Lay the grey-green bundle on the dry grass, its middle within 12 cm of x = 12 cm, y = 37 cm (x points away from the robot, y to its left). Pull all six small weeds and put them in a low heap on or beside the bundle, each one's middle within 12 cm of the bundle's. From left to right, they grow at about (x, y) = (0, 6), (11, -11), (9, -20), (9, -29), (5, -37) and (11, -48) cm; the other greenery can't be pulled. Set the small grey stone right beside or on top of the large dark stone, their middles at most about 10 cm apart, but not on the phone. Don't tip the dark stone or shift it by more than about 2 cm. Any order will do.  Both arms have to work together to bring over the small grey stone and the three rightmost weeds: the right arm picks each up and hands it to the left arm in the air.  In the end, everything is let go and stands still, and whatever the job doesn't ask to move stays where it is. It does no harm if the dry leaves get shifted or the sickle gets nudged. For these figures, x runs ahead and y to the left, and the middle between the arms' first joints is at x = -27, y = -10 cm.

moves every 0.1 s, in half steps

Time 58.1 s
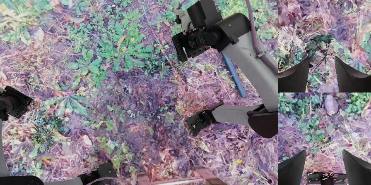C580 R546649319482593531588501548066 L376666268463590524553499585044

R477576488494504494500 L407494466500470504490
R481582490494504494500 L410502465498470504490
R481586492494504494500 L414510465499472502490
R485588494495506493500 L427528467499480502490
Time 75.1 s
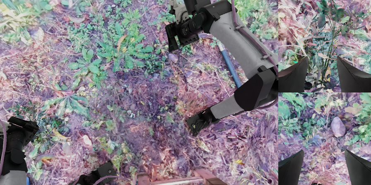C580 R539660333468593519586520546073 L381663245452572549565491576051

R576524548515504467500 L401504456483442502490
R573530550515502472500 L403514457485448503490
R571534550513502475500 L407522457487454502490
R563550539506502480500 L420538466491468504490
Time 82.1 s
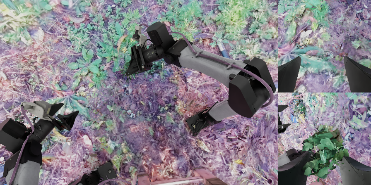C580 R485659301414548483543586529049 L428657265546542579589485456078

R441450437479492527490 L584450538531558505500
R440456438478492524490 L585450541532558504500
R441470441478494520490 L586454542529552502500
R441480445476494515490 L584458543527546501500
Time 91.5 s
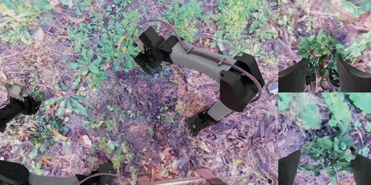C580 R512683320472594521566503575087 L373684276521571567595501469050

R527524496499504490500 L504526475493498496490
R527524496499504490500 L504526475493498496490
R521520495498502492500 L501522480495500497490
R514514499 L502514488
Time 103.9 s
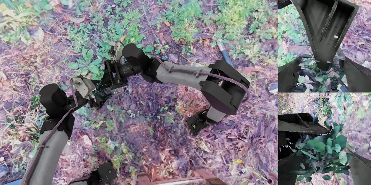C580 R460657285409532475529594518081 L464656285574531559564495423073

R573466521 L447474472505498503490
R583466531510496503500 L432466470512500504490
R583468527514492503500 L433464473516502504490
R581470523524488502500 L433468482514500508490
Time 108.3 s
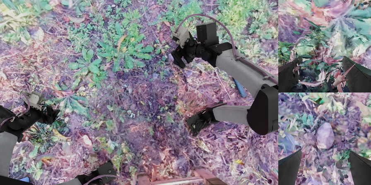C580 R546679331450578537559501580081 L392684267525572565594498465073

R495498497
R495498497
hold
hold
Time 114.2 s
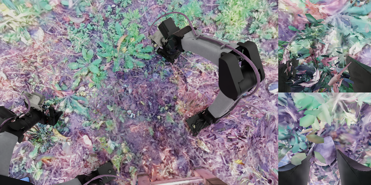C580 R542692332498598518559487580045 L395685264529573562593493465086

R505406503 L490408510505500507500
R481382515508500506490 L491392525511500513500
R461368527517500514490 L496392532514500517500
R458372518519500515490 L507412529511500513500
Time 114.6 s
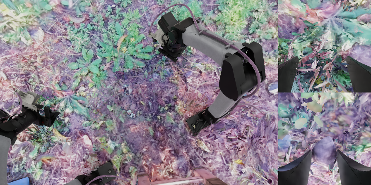C580 R544682330504599512559488580045 L395675264528573563594493466086

R444384504513502523490 L524428527510502507500
R432396491504504530490 L534434530511504506500
R428412482493508539490 L545436531517508502500
R424424477485510549490 L553440528522512496500
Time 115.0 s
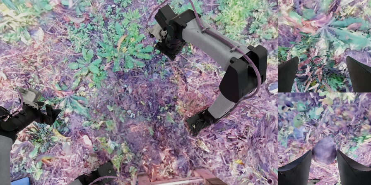C580 R539673329500599510560491579045 L400670267529572564593495463086

R421434474480512555490 L561448526526516489500
R420440471474512557490 L569454524526518485500
R423444470471512557490 L574456524530522482500
R424448473469512558490 L577454526532524483500
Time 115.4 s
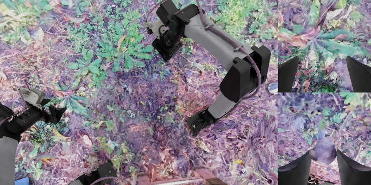C580 R531669324481598499565513575045 L408667269538563568590493457086

R426452469467510557490 L577454526533524481500
R424454468465510556490 L580454525531524480500
R425450466465510556490 L580456520531524480500
R425450466464510558490 L581456518529524479500
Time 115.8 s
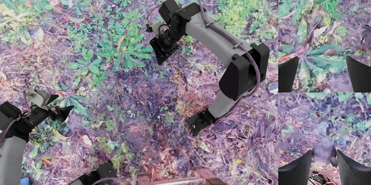C580 R522667319459590484564541565045 L418665273551548571583492445086

R427450467464512558490 L580456516529524479500
R432454461461512556490 L580456516529526479500
R437456457457510554490 L581456514527526478500
R439454458457510554490 L582458512526526477500
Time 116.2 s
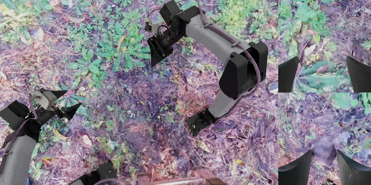C580 R514666316442578476558560555045 L427663276561535571577494437086

R438452460457510554490 L581460510522524476500
R441448457455510555490 L581464505518524475500
R442444455455508555490 L583468502514522474500
R444438452453508554490 L582472499510522473500
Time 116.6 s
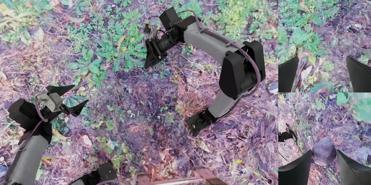C580 R505667312423556470544581539045 L438658281571516568569505427086

R443432449451506553490 L584480495502522471500
R445426441447504551490 L582490496495520472500
R445416434446502550490 L578500499488518471500
R452410429441500546490 L574502501486516475500
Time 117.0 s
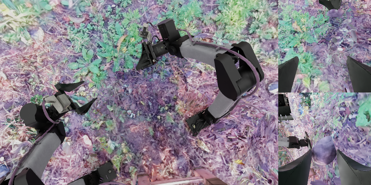C580 R495668310410533471524592531045 L447654282578505562562510422086

R456408422432496538490 L570504506483512477500
R459420419423492529490 L569502512483508482500
R457450427426490508490 L559500521486502488500
R459484442430490487490 L548498526490498493500
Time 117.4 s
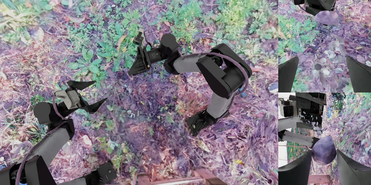C580 R485658299406502467498599511045 L460656283583501555555499417086

R459482462455494487490 L534492530497494496500
R473472483481498497490 L520490527501494498500
R474472493 L516488529503494499500
R472474497 L516484529504494500500
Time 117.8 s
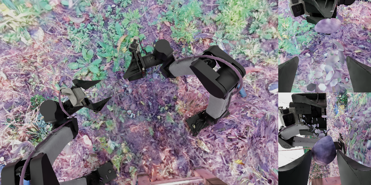C580 R481658296406502466504600496045 L463657284583502556556496417086

R469474495504498505490 L518482530504496500500
R471470496506496506490 L513480530506496501500
R471468498507496508490 L512482529504496500500
R473468499509496509490 L513484527
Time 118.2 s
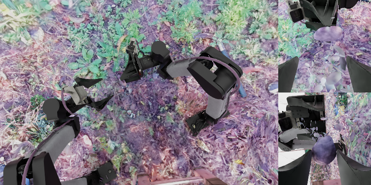C580 R478659294406503466506600494045 L465656286583502556556497417086

R474470497507496508490 L515486526
R474466497509496509490 L514484525
R479466500509498509490 L510484524
R486466501509498509490 L507484522
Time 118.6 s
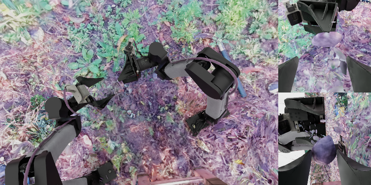C580 R475659293406503467505600494045 L466656287583502556556497417086

R489468503507496508490 L505484521
R490468501507496508490 L506484519
R490468501507496508490 L506484519
R490468501507496508490 L504488514
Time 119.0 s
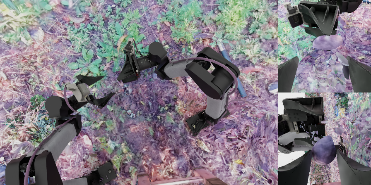C580 R475658294406503467505600495045 L467655288582501557557498418086

R493472501508496506490 L502494508
R496480498504496505490 L500498504
R500484496504496505490
R502488496
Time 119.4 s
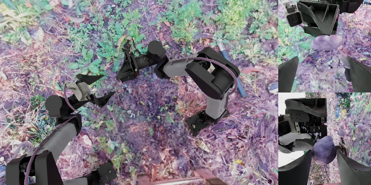C580 R474657294406502467503600496045 L467655289582501558558498418086

R502488496
R502490496
R502490496
R502492496
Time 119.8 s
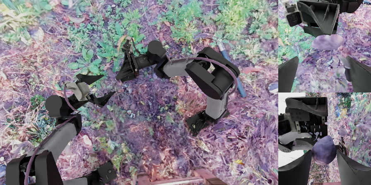C580 R474656294406501466503600497045 L467655289582501558558498418086

R501492498
R501492498
R500494500
R500494500
R500496500
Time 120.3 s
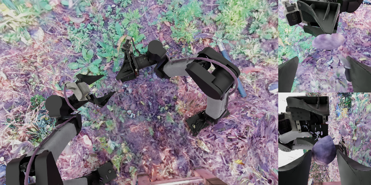C580 R474656294406501465502600497045 L467655289582501558558498418086

hold
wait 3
L507498499
L514500499
L529500502
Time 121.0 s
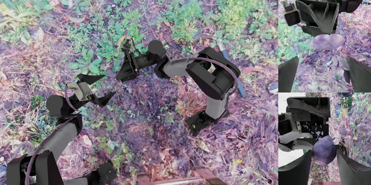C580 R474656294406501465502600498045 L469655289582501557557498418086

L536500506
L533500506
L524498511
L517500516
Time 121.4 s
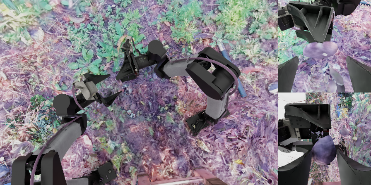C580 R474656294406501465502600498045 L474655290583501556556498417086

L514500517
L512502516
L513502514
L513500514
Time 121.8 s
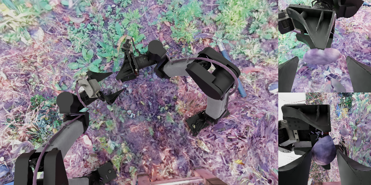C580 R474656294406501465502600498045 L477655292583501556556498417086

L510502510
L504502505
L501502503
hold
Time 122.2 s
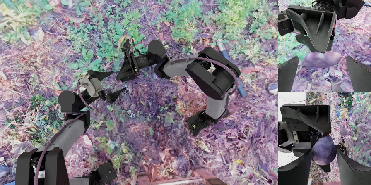C580 R474656294406501465502600498045 L477655293582501557557498418086

hold
L501502503500498500460
L502502501500498500460
L500502500500500500460
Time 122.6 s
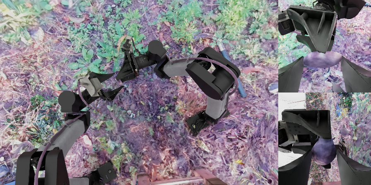C580 R474656294406501465502600498045 L477655293582501557557498418065

L500500500500500500460
L500502500500500500460
L500502500500500500460
hold
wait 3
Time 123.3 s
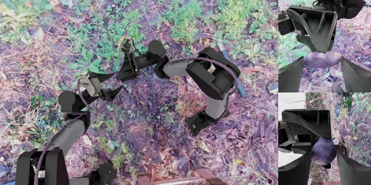C580 R474656294406501465502600498045 L477655293582501557557498418065

R500500500498500499526
R500500500498500499526
R500500500498500499522
L500494500
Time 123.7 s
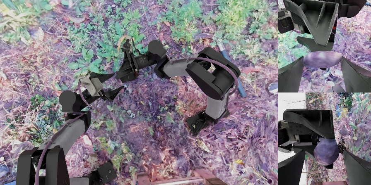C580 R474655294406501465502600498069 L478656293582501557557498418065

L501492498
L501492498
L501492498
R513500505 L487492491
R528500511 L474492481
R552498517 L455494465
R575502522 L436494450
R584504518503500490500 L427492441499502502490
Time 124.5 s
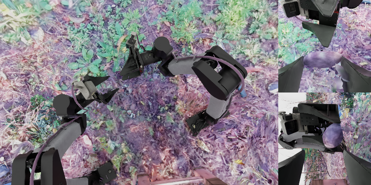C580 R480653298406500467501600498069 L470656290580502559559497420065

R581504510510498485500 L429492437495502504490
R570498501529498484500 L432494436494502508490
R560496498548498487500 L433494439496502512490
R548498503562496490500 L432494441499502515490
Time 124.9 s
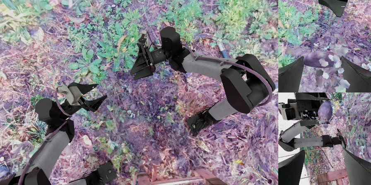C580 R490652297407515468518598495069 L459657283578509561562487423065

R537492515572496493500 L432494441502502517490
R533492527576498493500 L430486449508504523490
R531496530574500490500 L425474462515504526490
R530500532571502486500 L421466474523504533490
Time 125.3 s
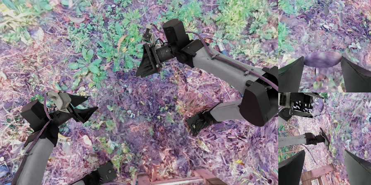C580 R497648297410534472528593525069 L447662270576525560565470430065

R532502533568502484500 L419466477527504535490
R532502533563504479500 L417472478524504536490
R532502533560504478500 L414482479519502537490
R532504533557504474500 L411494479510500537490
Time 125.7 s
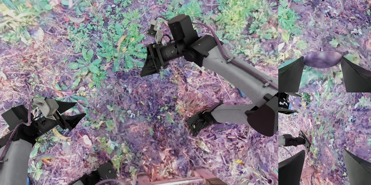C580 R503646299414550485537579549069 L436658263572536560569476432065

R533504531555504473500 L412506473502498535490
R532504529554504472500 L411508471495496531490
R533502527551506473500 L412510466489494528490
R535500528550506470500 L414510465486494526490
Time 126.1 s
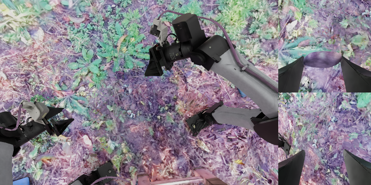C580 R508644301421562501547559566069 L423659257564550559574480436065

R538500527548506469500 L416512462481492526490
R538500530548506469500 L417510460480492525490
R543498530548508469500 L417512456476490523490
R547496530547508468500 L416512453474490523490
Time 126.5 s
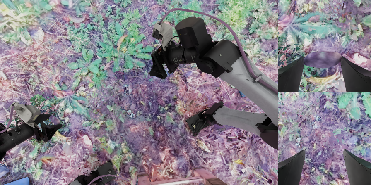C580 R513642302429568516554538575069 L412660251554564555579483442065

R549492531548508466500 L416514450473488522490
R557488533548508466500 L418512449472488519490
R565486535545508467500 L419512448472488519490
R550492529532508474500 L419512448472488519490
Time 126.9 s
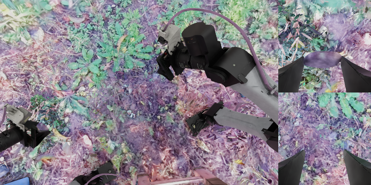C580 R521638304440571536560510580069 L397662243541579546586484451065

R528500524518504483500 L419512448470488518490
R511510517509502487500 L422512447470488518490
R508514511503502490500 L423512445471488516490
R504514509500502491500 L424510443471486516490
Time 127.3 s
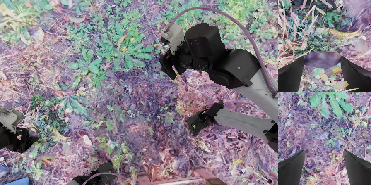C580 R524636306443571542561502579069 L385663236529589536590488457065

R503514506499500493500 L422510442472486514490
R502512505498500495500 L425510441472486514490
R500512504 L425512441470484513490
R499510502 L425512441473486513490
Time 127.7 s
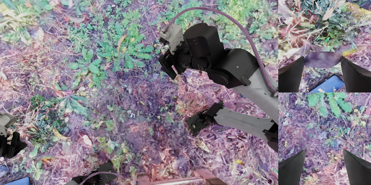C580 R524637307444572542561501579069 L372664229518595524593492464065

R499506502 L426510440473486513490
L425510437474486511490
L424510439475486512490
L424514439476486510490
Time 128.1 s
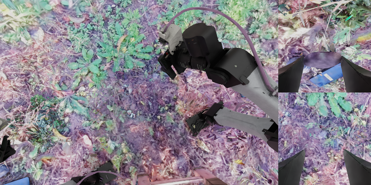C580 R524638307445572542561501579069 L359665221509599513596496471065

L427516438476488510490
L429522442477488508490
L429526442479490509490
L436540445484492505490
